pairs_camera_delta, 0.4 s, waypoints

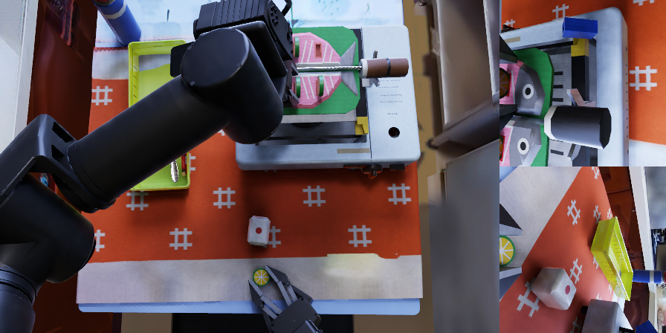R 26 215 800, -58 -63 51, 77 -63 11, 33. L 64 -131 690, 38 17 91, -1 -98 19, 42. Camera 843, -2 -19 -98

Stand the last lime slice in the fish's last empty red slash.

R: position x=+8 y=-21 z=-54 rotation rx=-4.5 ry=-1.1 rz=+3.5 grip=-33 | L: position x=-12 y=-7 z=-38 rotation rx=+2.3 ry=+0.9 rz=+2.9 grip=-24
